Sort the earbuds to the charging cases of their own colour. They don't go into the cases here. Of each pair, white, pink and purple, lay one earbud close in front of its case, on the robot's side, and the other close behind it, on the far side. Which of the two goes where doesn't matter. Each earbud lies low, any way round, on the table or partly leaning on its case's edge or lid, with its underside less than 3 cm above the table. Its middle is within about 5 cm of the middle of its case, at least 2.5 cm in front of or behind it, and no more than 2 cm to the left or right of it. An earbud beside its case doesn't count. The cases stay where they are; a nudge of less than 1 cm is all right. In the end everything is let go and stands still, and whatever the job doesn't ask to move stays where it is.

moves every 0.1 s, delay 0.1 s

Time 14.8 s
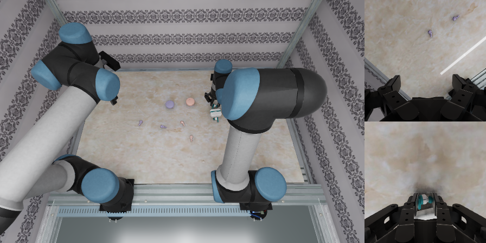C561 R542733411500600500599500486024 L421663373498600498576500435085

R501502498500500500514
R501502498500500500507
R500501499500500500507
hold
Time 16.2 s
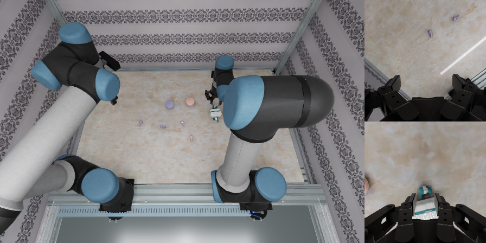C561 R542725408500600499599500486031 L421663373498600498576500435085

R469491460500506500500
R459496446500507500500
R456497442500507500500
R453502437501507500500
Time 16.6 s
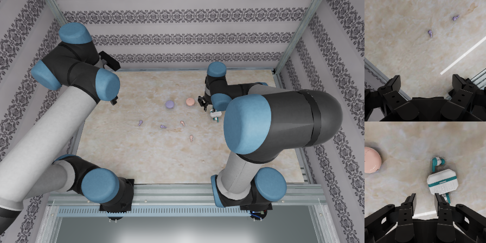C561 R528722390500600499597500478031 L421663373498600498576500435085

R453506438500507500500
R457509443500507500500
R461509449500507500500
R473508464501505500500
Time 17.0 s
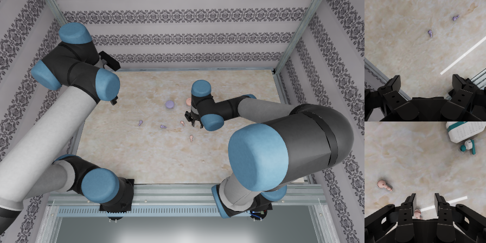C561 R515725372500600499595500470031 L421663373498600498576500435085

R481506476501503500500
R492503490
R496501496
hold
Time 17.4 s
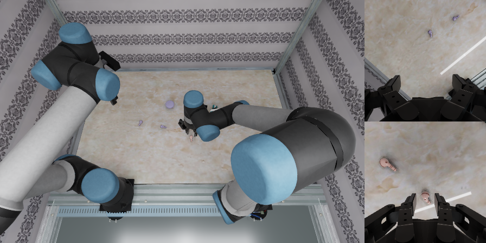C561 R509727364500600500594500467031 L421663373498600498576500435085

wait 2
R499506499
R499512499
R500517498
R500518499
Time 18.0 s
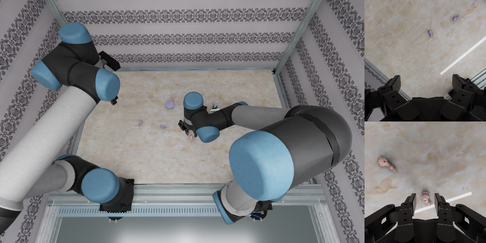C561 R508729364500600500594500467031 L421663373498600498576500435085

R500514499
R500510500
R500504499500501500489
R500502499500501500489
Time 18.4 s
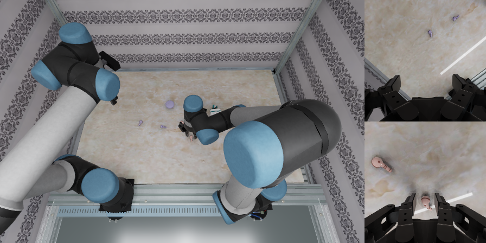C561 R508734364500600500594500467031 L421663373498600498576500435085

R500499499500501500470
R500496499500500500479
R500496500500500500482
R500498500500500500485
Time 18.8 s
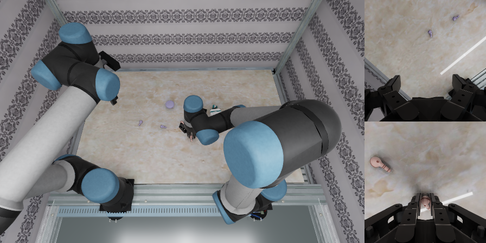C561 R509733363500600500594500466015 L421663373498600498576500435085

R499499501500500500485
R499499501500500500485
R499490501
R500481501
R499477504500499500490
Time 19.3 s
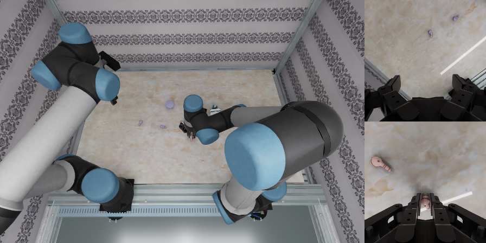C561 R509730363500600500594500466015 L421663373498600498576500435085

R499479507500498500490
R499482523500493500490
R500482537501490500490
R500487559501483500490
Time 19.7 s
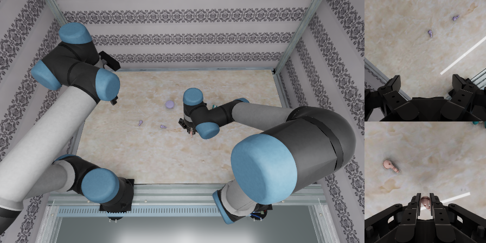C561 R508725367500600499596500470015 L421663373498600498576500435085

R500492570500480500490
R500497579500477500490
R500499580500477500490
R500502580500477500490
